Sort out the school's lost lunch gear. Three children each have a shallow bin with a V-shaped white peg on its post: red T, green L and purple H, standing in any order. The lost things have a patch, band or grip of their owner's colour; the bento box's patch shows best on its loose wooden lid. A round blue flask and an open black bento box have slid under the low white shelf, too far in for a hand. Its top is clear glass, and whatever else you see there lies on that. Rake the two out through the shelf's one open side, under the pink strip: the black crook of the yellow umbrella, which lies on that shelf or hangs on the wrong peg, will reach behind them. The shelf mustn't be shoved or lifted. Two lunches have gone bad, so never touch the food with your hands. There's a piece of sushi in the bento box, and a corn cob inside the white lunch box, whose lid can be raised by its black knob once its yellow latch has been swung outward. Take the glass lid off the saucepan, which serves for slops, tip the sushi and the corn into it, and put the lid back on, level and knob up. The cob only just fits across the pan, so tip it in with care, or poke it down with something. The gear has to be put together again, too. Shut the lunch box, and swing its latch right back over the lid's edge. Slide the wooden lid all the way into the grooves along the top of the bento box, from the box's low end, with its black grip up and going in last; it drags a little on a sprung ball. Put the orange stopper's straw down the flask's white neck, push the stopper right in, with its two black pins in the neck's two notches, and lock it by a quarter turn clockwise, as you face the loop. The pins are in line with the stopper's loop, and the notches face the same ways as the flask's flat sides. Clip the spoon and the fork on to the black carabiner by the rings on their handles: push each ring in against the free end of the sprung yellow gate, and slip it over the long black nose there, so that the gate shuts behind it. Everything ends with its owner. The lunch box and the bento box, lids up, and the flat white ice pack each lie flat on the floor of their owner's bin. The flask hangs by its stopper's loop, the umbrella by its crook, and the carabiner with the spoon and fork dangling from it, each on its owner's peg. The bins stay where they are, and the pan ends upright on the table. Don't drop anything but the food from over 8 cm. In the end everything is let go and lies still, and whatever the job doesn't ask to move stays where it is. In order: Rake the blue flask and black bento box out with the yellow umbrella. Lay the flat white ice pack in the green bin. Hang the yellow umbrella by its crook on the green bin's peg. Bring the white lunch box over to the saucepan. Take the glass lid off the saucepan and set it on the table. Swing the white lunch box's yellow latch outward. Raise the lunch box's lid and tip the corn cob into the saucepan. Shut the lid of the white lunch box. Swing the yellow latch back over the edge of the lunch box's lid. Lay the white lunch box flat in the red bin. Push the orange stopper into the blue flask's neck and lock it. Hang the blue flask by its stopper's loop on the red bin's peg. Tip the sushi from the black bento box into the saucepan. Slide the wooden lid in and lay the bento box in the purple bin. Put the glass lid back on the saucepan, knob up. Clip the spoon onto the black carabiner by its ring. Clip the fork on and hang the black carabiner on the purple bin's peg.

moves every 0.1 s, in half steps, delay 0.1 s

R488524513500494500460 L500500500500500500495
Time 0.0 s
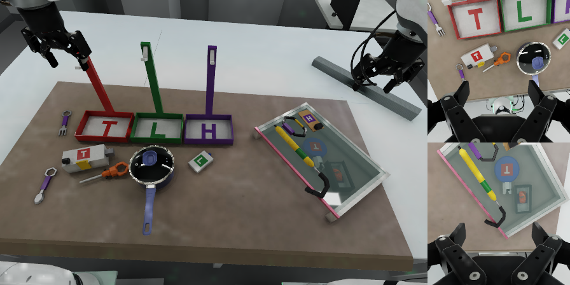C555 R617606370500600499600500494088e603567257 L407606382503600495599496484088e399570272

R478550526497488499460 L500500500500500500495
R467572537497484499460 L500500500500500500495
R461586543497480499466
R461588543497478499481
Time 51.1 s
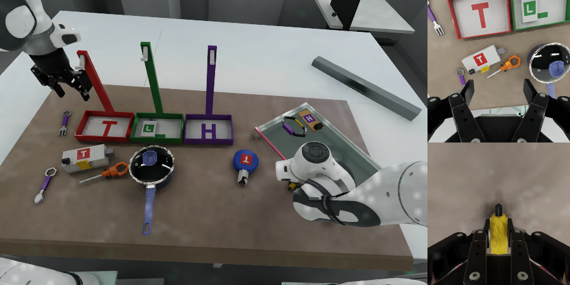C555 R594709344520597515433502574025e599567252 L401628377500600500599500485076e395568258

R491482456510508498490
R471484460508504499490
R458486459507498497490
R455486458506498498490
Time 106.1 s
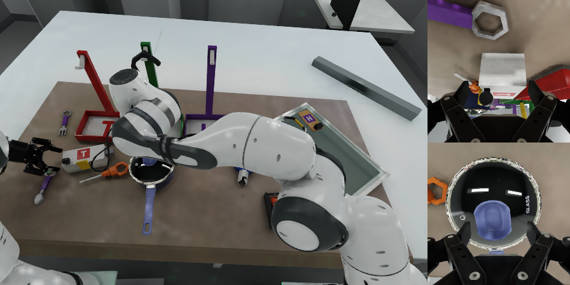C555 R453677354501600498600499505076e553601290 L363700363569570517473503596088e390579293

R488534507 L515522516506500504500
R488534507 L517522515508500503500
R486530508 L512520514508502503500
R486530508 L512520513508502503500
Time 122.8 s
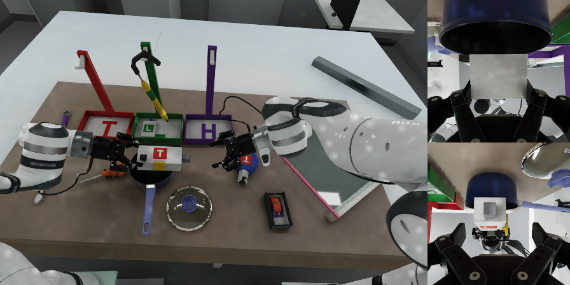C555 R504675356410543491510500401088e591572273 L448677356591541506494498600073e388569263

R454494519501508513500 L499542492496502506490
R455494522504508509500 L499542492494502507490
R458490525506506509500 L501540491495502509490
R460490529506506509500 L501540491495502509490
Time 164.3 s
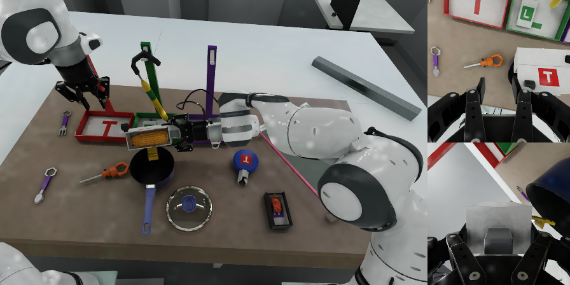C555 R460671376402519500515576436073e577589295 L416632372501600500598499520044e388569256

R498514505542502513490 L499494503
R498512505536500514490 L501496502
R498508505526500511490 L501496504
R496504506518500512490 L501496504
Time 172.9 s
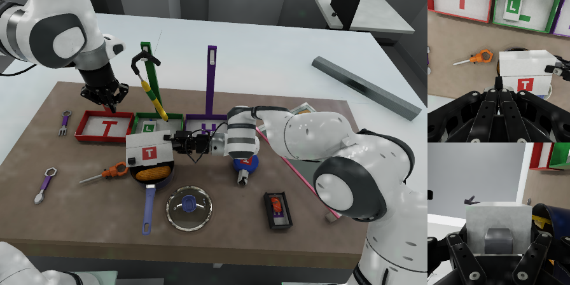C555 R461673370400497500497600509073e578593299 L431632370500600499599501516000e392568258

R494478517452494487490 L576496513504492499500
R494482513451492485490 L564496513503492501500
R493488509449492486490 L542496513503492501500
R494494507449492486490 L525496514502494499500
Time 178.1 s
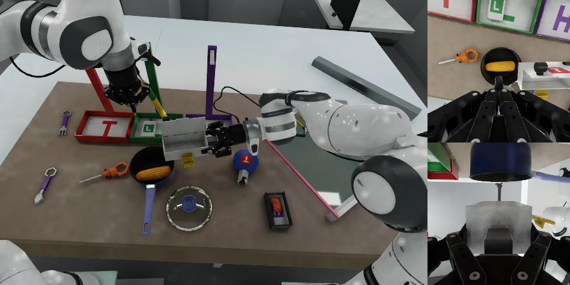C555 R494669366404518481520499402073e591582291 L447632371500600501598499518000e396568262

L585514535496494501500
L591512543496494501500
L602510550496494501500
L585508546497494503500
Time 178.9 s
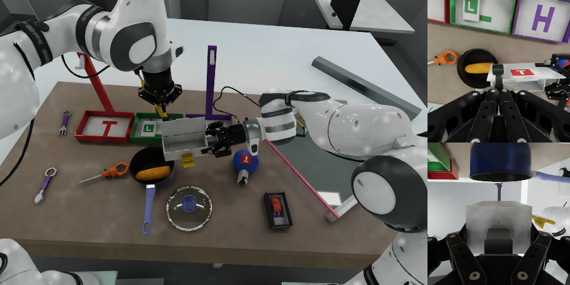C555 R494669365404518481520499402073e591582291 L469635375500600502599499517000e407571272

L587510539494494502500
L588512538495494504500
L572510534493494505500
L563520529495494504500
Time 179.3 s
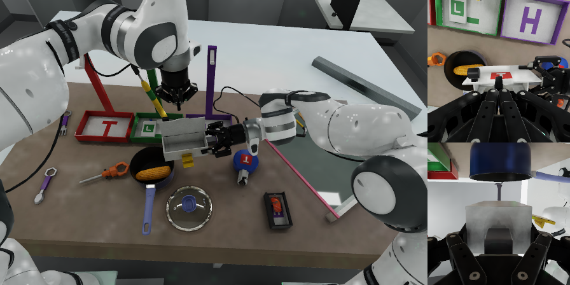C555 R494669365404518480520499402073e591582291 L480636379501600502599499517000e413573278

L553530526494494502500
L538552519494494502500
L529568514494494502500
L522570506496494501500
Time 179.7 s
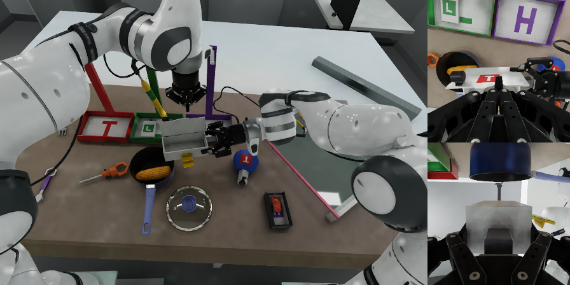C555 R494669365404518480520499402073e591582291 L486640380499600501599500517000e418575281

L518570497496494500500
L519554471497494499500
L519538449497494499500
L518528432497494499500
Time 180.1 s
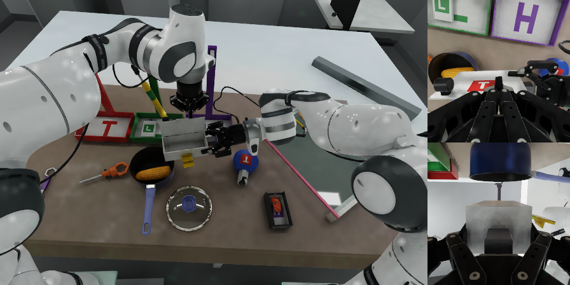C555 R494669365404518480520499402073e591582291 L489648380499600500599501517000e419576282

L514524423498494501500
L507526426498494501500
L504532434
L499540449
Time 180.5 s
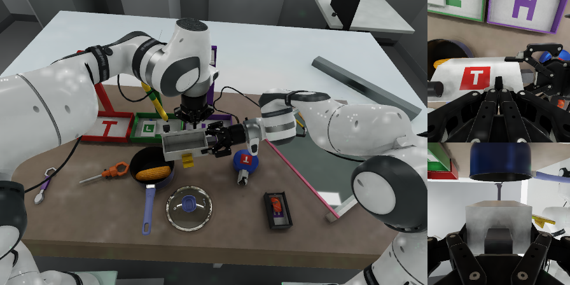C555 R494669365404518480520499402073e591582291 L492652370500600499599500517000e417574278

L497546460
L495550472
L496550478
L494542485501494504500
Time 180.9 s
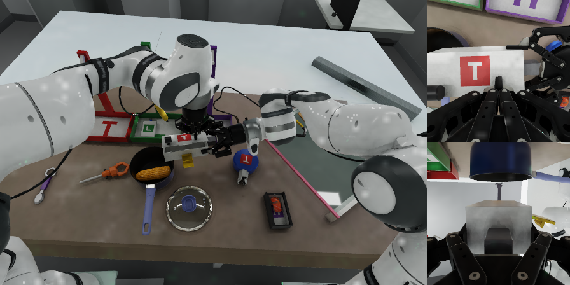C555 R494669365404518481520499402073e591582291 L493657364500600499598500517000e415573275

L496534489501496504500
L493516492
L492502497
L486470493503496503500
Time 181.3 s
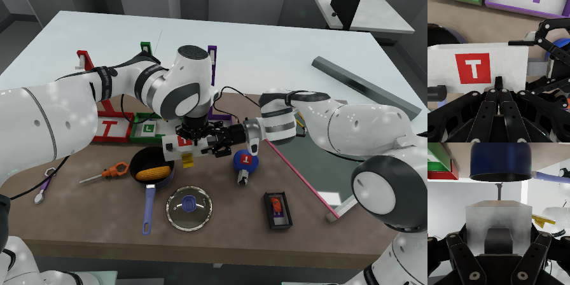C555 R494669366404518481520499402073e591582291 L493662362500600498598500517000e414572274

L480444488503494503500
L477438475509494505500
L475442465514496507500
L480464445528496510500
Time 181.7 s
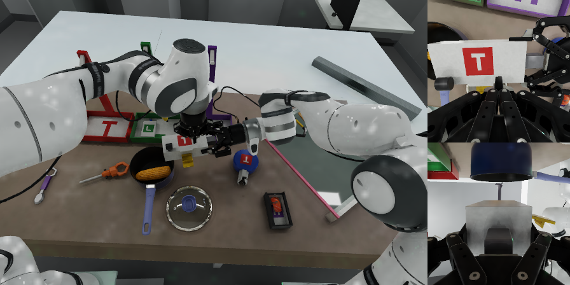C555 R494669366404518481520500402073e591582291 L492656360501600501598499518000e411571271

L484486427538496513500
L489502414546496514500
L489508408552496511500
L486508411553498509500
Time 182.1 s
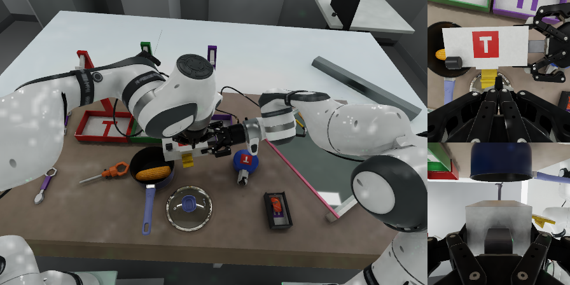C555 R494670366404518481520499402073e591582291 L492652350495598519598501518000e404569262

L483506414553498509500
L483516429549498509500e457500425
L483524442544496508500e473502438
L486548469536496505500
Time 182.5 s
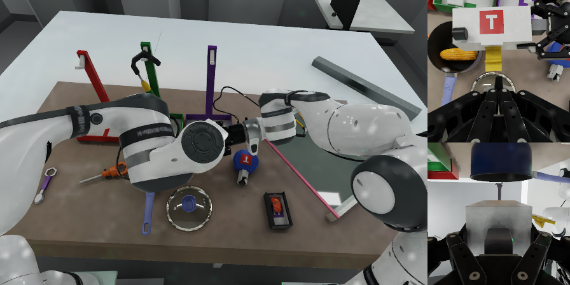C555 R494669366404518481520499402073e591582291 L492654336491590543598502518000e396568251

L486568493529496503500
L488584507525496503500
L491592514520496503500
L498586516519496503500
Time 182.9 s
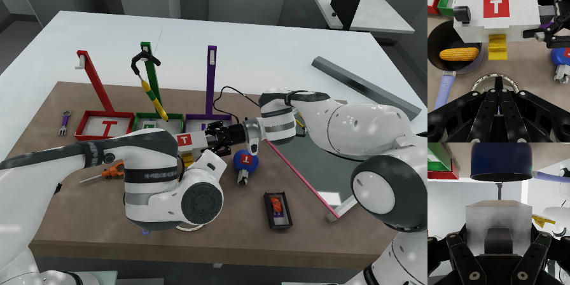C555 R494669366404518481519499402073e591582291 L490664331489582556598501518000e395568247

L505582517516496502500
L508558531512496502500
L506538543509496501500
L506514558509496501500
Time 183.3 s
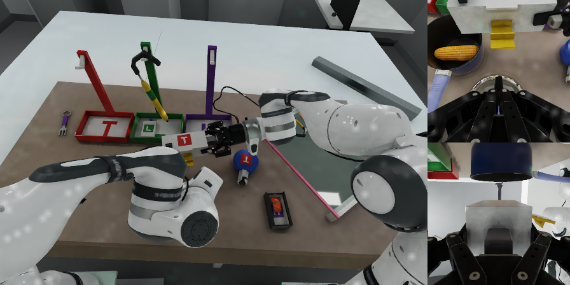C555 R494669366404518481519499402073e591582291 L488675331488578562598502518000e399568249

L503498568509496501500
L506482562504496499500
L509470559499496496500
L513456553492496497500
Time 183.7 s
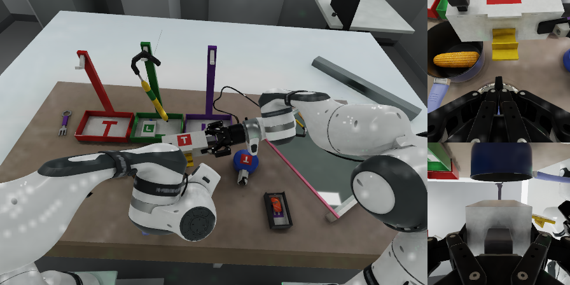C555 R494669366404518481519499402073e591582291 L486675336487576564598501518000e401568250

L511446549488498498500
L510442546481498497500
L505440545477498496500
L501442545473498496500
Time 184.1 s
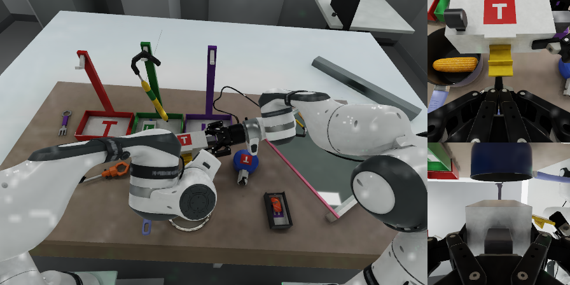C555 R494669366404518481519499402073e591582291 L487670341488580559598501519000e400568251

L497446546470498495500
L496456545471498497500
L499466539473498498500
L500476532478498500500
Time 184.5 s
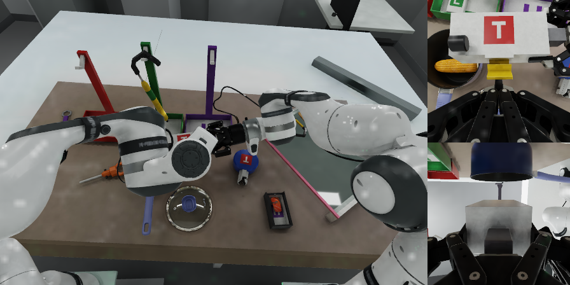C555 R494669366404518481519499402073e591582291 L486664346492588547598499519000e398568252

L505484524483498500500
L507488523483498500500
L509490522481498501500
L508492525482498503500
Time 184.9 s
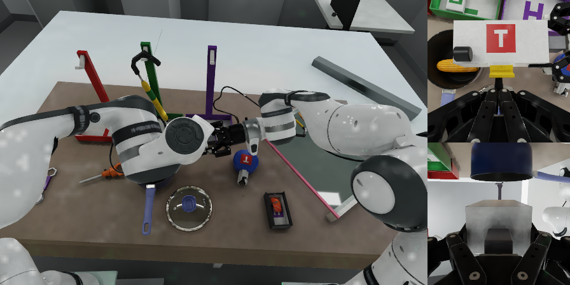C555 R494669366404518481519499402073e591582291 L485661348493591541598498519000e398568252

L510494524484498502500
L512498525486498503500
L514502520488500503500
L516502517491500504500
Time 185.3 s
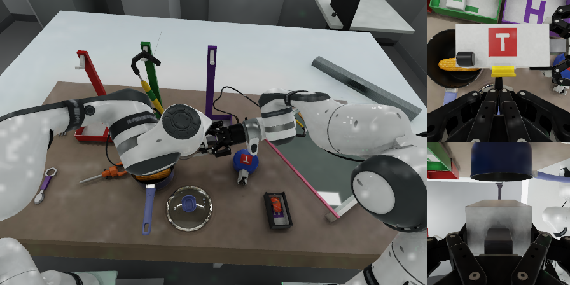C555 R494669366404518481519499402073e591582291 L484660349494593537598499519000e398568253

L515504516491500504500
L515502516493498503500
L513502516493498503500
L515500516494498502500
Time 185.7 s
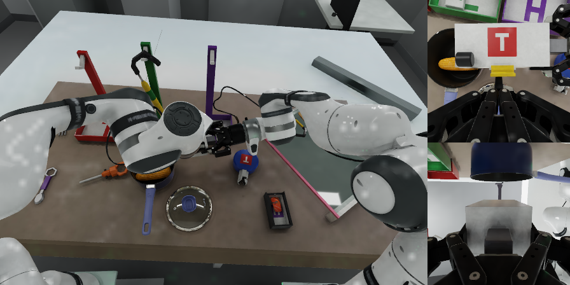C555 R494669366404518481519499402073e591582291 L485660350493593535598500519000e398568254

L514498514
L510496509
L505494507
L498494505
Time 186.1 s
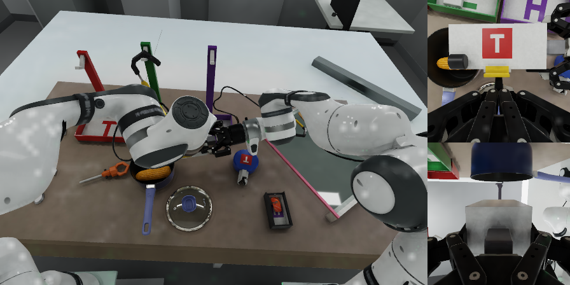C555 R494669366403518481519499402073e591582291 L487661351492594533598501520000e401568257

L495494504
L494494502
L494494502
L494494502
L494494502
L494494502
L494494502
L494494502
L494496502
L494498502
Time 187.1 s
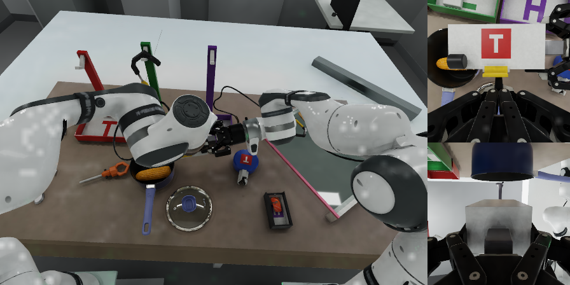C555 R494669366403518481519499402073e591582291 L487660351492594533598501520000e401568258

L494500502
R501502497 L496502501
R501502497 L496502501
R501502497 L498502501500500500540
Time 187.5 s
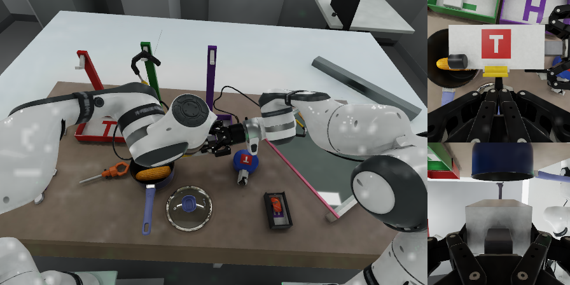C555 R494669366403518481519499402073e591582291 L487660351493594533598501520000e401568257

R501502497 L500500500500500500540
R500502496 L503482486500500500540
R500500496 L507462469500500500540
R500500494 L504454466498508501540
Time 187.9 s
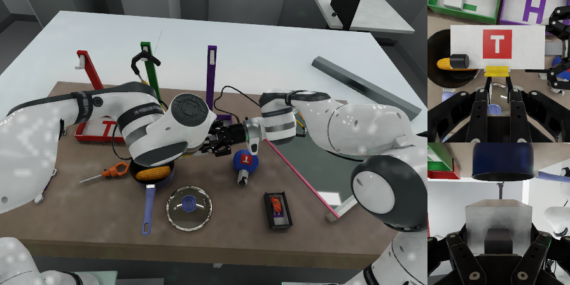C555 R494669366403518481519500402073e591582291 L487659351493594533598500520030e400568257

R500500496 L500452463497516503540
L494464470495530504540
R503500503 L489476478493540503528
R504500505 L483488485491546504516
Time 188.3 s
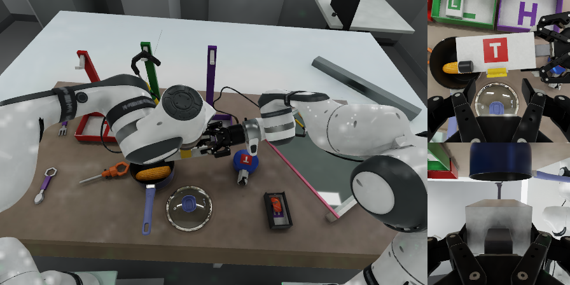C555 R494669365403517481520499402073e590582291 L486651351496593535599500511078e397568254

R504500505 L480496488491550504500
R504500505 L483500490492552501500
R504500505 L486502486492552501500
R504500505 L487506484492552501500
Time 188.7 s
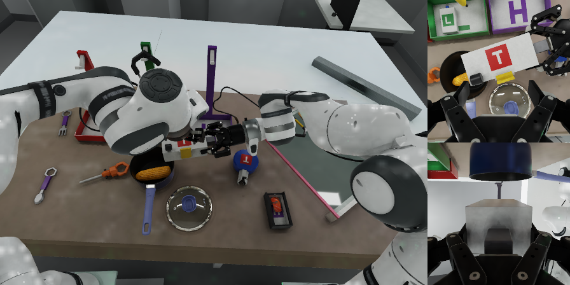C555 R494669365403518481520499402073e590582291 L481647354502594533599503486088e393568252

R503498503 L489506483492552501500
L493510483492554501500
L495510483491554499500
L498512484491554499500
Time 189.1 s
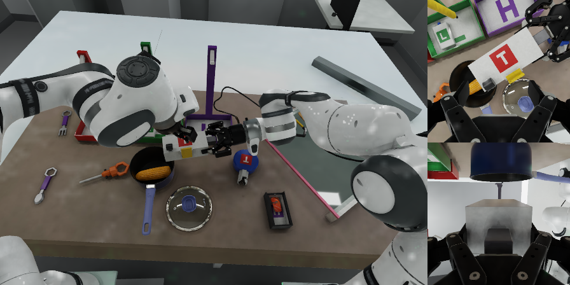C555 R494670366404518481519499402073e591582291 L477645357508595530592504461088e389568252

L498514484493554499500
L500514483494554500500
L501514482494554500500
L501514482492554501500
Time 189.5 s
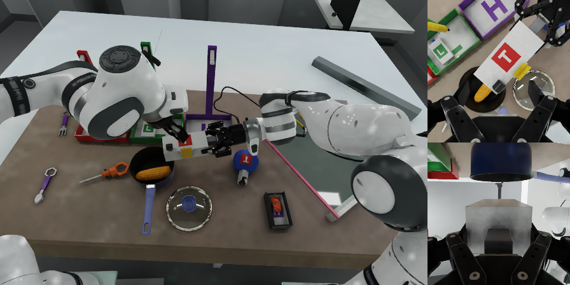C555 R494670366404518481519499402073e591582291 L474645359514596525578505437088e386569254

L502514484491554499500
L502512484491552499500
L503508486492552501500
L504504488492554501500
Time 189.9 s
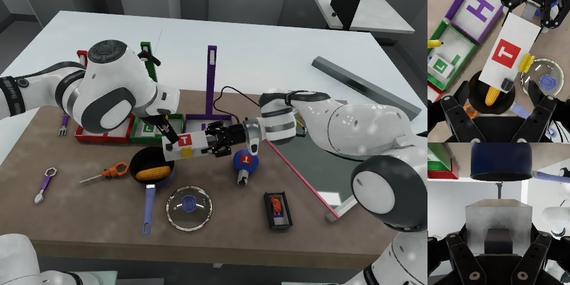C555 R494669366404518481520500402073e591582291 L471647361520596519558504419088e384569256

L506500487490554502500
L507502491490554502500e517498521
L509508494491552504500e525498525
L517522495493540503500
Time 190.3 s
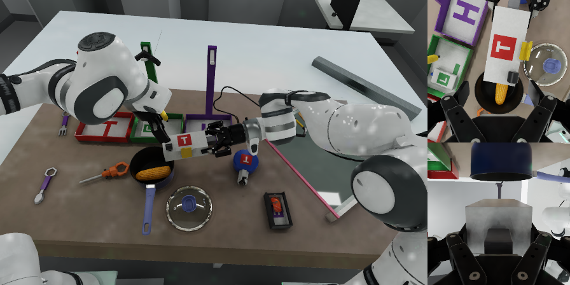C555 R494669366404518481520500402073e591582291 L468647362524597511534503406088e382570258

L525538499493528505500
L533550497493516505500
L539556495493508505500
L543560496495504504500
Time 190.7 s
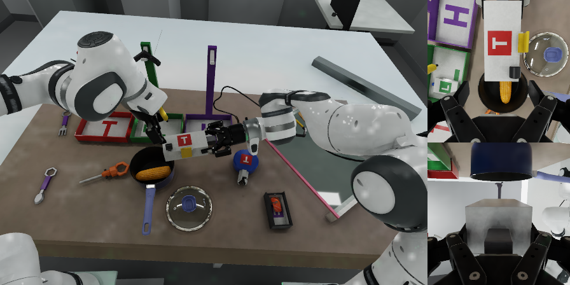C555 R494669366404518481520500402073e591582291 L467650362524597507521502402088e384569259

L543562496
L540566493
L538566491
L532554489
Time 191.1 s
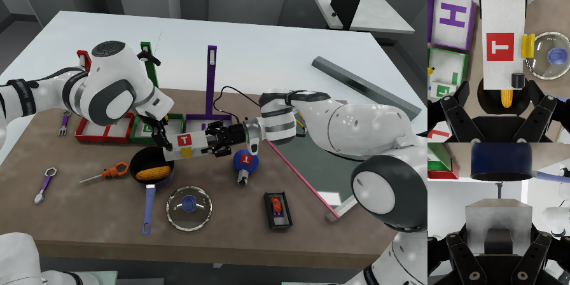C555 R494669366404518481520500402073e591582291 L469657363523597507520502402088e388569262

L532550487
L532546487
L532544487
L529540486
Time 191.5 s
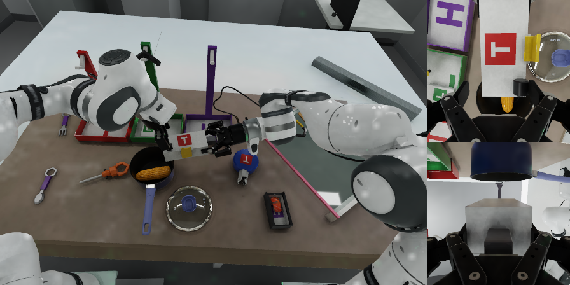C555 R494669366404518481520499402073e591582291 L471661364522597507520502402088e390569263

L529540486
L529538486
L529540486
L527538487
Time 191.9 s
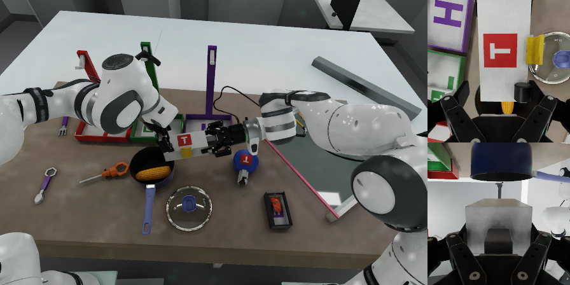C555 R494669366404518481520499402073e591582291 L471664364523597507520502402088e391569264

L527536487
L525530488
L525526486
L525522486
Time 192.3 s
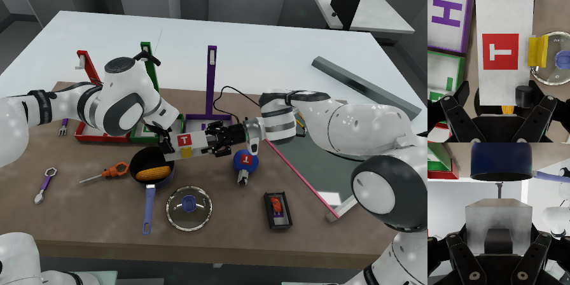C555 R494669366404518481519499402073e591582291 L472666364522597507520502402088e392569265

L525522486
L525520486
L521520487
L514514492
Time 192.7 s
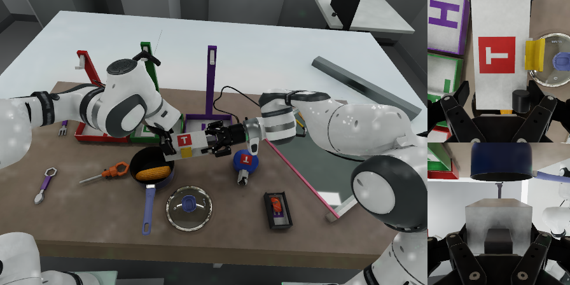C555 R494669366404518481519499402073e591582291 L474667363523597505519501402088e393569265

L506508498
hold
L498496501
L498494501
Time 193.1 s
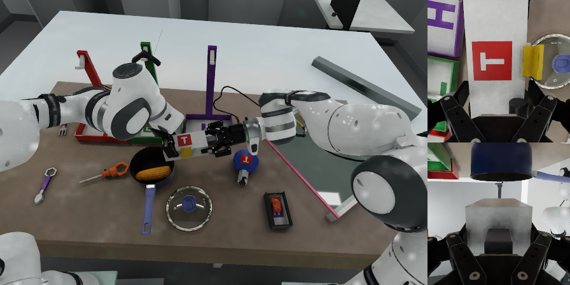C555 R494669366404518481520499402073e591582291 L475670362522597505519500402088e395569266

L498494501
L498494501
L500494500
L500494500
L500494500
L500494500
L500494500
L499496498
L499496498
L499498496
L499498496
L499498496
L499500496
L499500496
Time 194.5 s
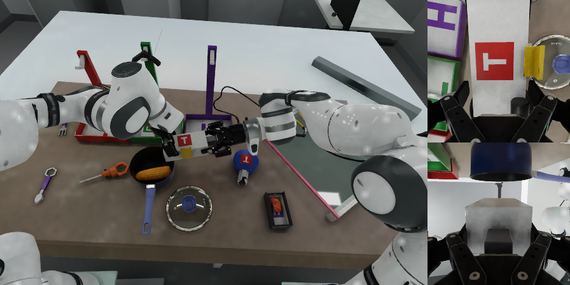C555 R494669366404518481520499402073e591582291 L475669363523597505519501402088e395569266

L499502496
L497502497
hold
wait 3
L499500498500500500460
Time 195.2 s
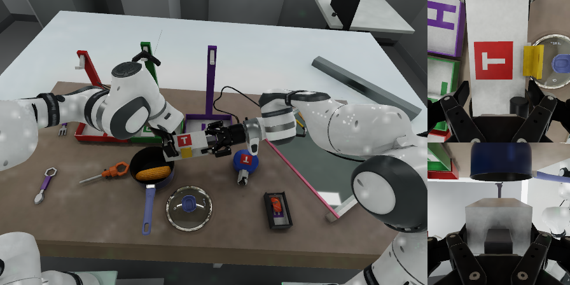C555 R494669366404518481520499402073e591582291 L475669362523597505519500402088e394569266

L499500498500500500460
L499500498500500500460
L499500498500500500460
L500500500500500500460
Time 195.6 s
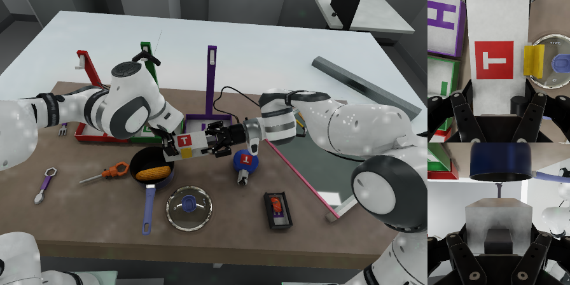C555 R494669366404518481520499402073e591582291 L475669362523597505519500402073e394569266

L500500500500500500460
hold
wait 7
R500500500500500500515
R500500500500500500515
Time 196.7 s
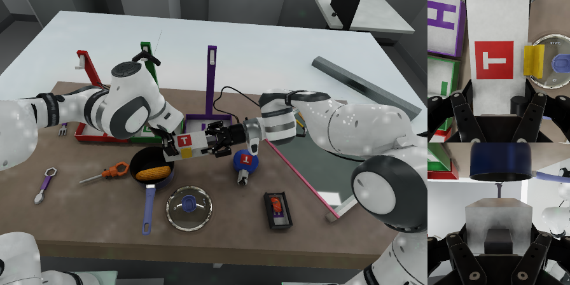C555 R494669366404518481520499402073e591582291 L475669362523597505519500402073e394569266

R500500500500500500515
R500500500500500500512
R528496506 L475500497
R558492511 L451500491
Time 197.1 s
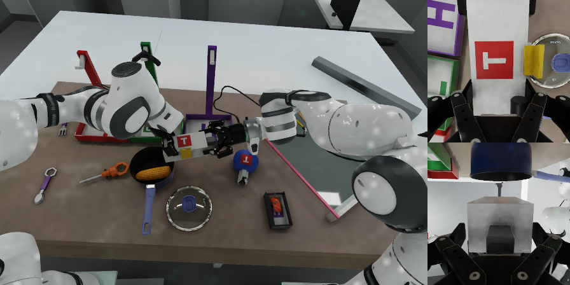C555 R494669366404518481520500402088e591582291 L474669362522597504519500402073e394569266

R572490512 L437500489
R587490508499496498500 L418498490
R592490504500494496500 L406498492504506500490
R577494497500492494500 L414498496504506500490
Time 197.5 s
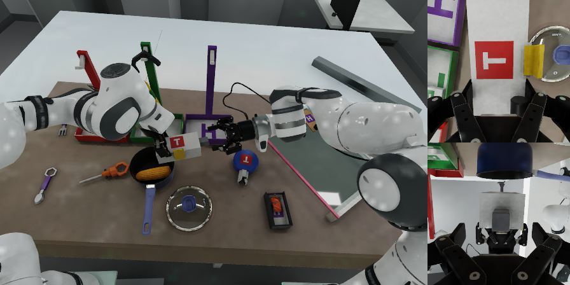C555 R504667369403518482518501402088e594581290 L467670361523597504521499402073e390569264

R563498490506488489500 L412502507504508500490
R549502483512482482500 L410506519503510501490
R539506480515480479500 L415508525503510503490
R530504484518478480500 L412510533503510503490
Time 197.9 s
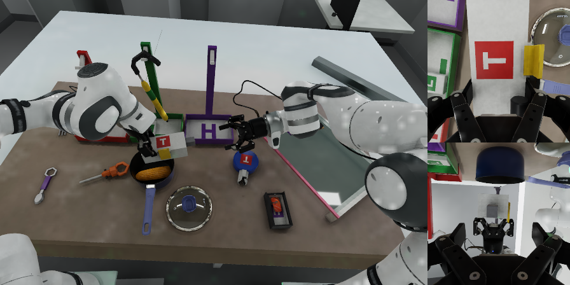C555 R514666369405523479523503403088e596580289 L454671362524597503519499402073e384569260

R527504487518478480500 L411512536503510503490
R523508488520478479500 L408512539503510503490
R517510493516484485500 L426508532503510503490
R517512493517482484500 L425508534504510505490
